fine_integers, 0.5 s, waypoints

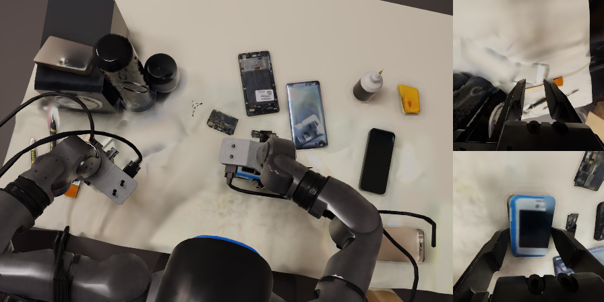R 265 -20 17, 0 15 -99, 100 6 1, 64. L 176 267 83, 0 -1 -100, -90 43 0, 29. Camera 102 9 965, 18 4 -98, 23 -97 0
26500,-2032,1744,-20799,-22029,-1691,6359,17599,26711,8285,16769,-26472,62,2921

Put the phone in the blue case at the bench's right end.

26310,-2257,3879,-20894,-22024,-1578,2236,17593,26710,8265,16741,-26474,3,2928
